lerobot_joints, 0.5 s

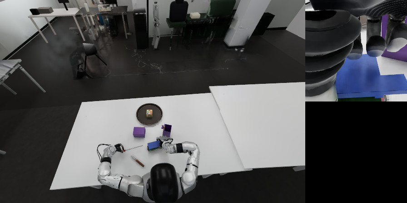R joints -72 -40 89 -20 46 64 -22, 306 -14 58, -12 26 -96, -98 -17 7, 51, tips -10 -71 134, -11 -135 132, 4 -79 86, 19 -84 84, 33 -87 74. L joints -42 80 -75 22 -33 2 -31, 274 277 40, -32 -57 -75, 85 18 -50, 13, tips -10 82 132, -12 108 132, -1 79 85, 14 83 83, 28 83 77. Camera -73 42 1062, 64 -2 -77, -6 -100 -2
{"right_j1.pos": -72.2, "right_j2.pos": -39.6, "right_j3.pos": 88.9, "right_j4.pos": -19.7, "right_j5.pos": 45.5, "right_j6.pos": 64.5, "right_j7.pos": -22.1, "right_grip.pos": 60, "right_thumb_x.pos": -10.1, "right_thumb_y.pos": -70.9, "right_thumb_z.pos": 133.7, "right_index_x.pos": -10.7, "right_index_y.pos": -135.0, "right_index_z.pos": 131.6, "right_middle_x.pos": 3.8, "right_middle_y.pos": -79.4, "right_middle_z.pos": 85.9, "right_ring_x.pos": 18.6, "right_ring_y.pos": -83.6, "right_ring_z.pos": 83.7, "right_little_x.pos": 33.3, "right_little_y.pos": -87.4, "right_little_z.pos": 73.7, "left_j1.pos": -42.0, "left_j2.pos": 79.5, "left_j3.pos": -74.9, "left_j4.pos": 21.7, "left_j5.pos": -33.1, "left_j6.pos": 1.8, "left_j7.pos": -30.9, "left_grip.pos": 15, "left_thumb_x.pos": -9.9, "left_thumb_y.pos": 82.1, "left_thumb_z.pos": 132.2, "left_index_x.pos": -12.4, "left_index_y.pos": 108.4, "left_index_z.pos": 131.7, "left_middle_x.pos": -1.0, "left_middle_y.pos": 79.2, "left_middle_z.pos": 85.1, "left_ring_x.pos": 13.9, "left_ring_y.pos": 82.6, "left_ring_z.pos": 83.2, "left_little_x.pos": 28.3, "left_little_y.pos": 82.8, "left_little_z.pos": 76.7}

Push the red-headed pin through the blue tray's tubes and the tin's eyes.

{"right_j1.pos": -71.9, "right_j2.pos": -39.6, "right_j3.pos": 89.1, "right_j4.pos": -19.6, "right_j5.pos": 45.0, "right_j6.pos": 63.5, "right_j7.pos": -22.4, "right_grip.pos": 6, "right_thumb_x.pos": -10.2, "right_thumb_y.pos": -70.6, "right_thumb_z.pos": 133.7, "right_index_x.pos": -10.7, "right_index_y.pos": -134.8, "right_index_z.pos": 131.6, "right_middle_x.pos": 3.8, "right_middle_y.pos": -79.4, "right_middle_z.pos": 86.0, "right_ring_x.pos": 18.6, "right_ring_y.pos": -83.6, "right_ring_z.pos": 83.9, "right_little_x.pos": 33.3, "right_little_y.pos": -87.4, "right_little_z.pos": 73.7, "left_j1.pos": -42.0, "left_j2.pos": 79.5, "left_j3.pos": -74.9, "left_j4.pos": 21.7, "left_j5.pos": -33.1, "left_j6.pos": 1.8, "left_j7.pos": -30.9, "left_grip.pos": 0, "left_thumb_x.pos": -9.9, "left_thumb_y.pos": 82.0, "left_thumb_z.pos": 132.2, "left_index_x.pos": -12.3, "left_index_y.pos": 108.3, "left_index_z.pos": 131.6, "left_middle_x.pos": -1.0, "left_middle_y.pos": 79.2, "left_middle_z.pos": 85.1, "left_ring_x.pos": 13.9, "left_ring_y.pos": 82.6, "left_ring_z.pos": 83.3, "left_little_x.pos": 28.3, "left_little_y.pos": 82.8, "left_little_z.pos": 76.7}
